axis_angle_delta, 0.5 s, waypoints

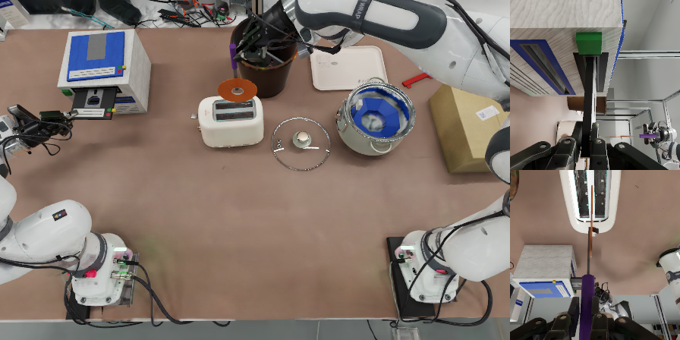R 470 61 421, -6 73 -68, -100 -9 -1, 16. L 454 637 157, 52 -86 -1, 2 0 100, 9. Camera -94 17 1061, 35 0 -94, -1 -100 -1

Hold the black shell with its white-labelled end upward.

right gripper: 0.0
left position: -3.5 -0.9 0.3; rotation: -0.16 -0.49 -0.86 2.0; gripper: 0.0
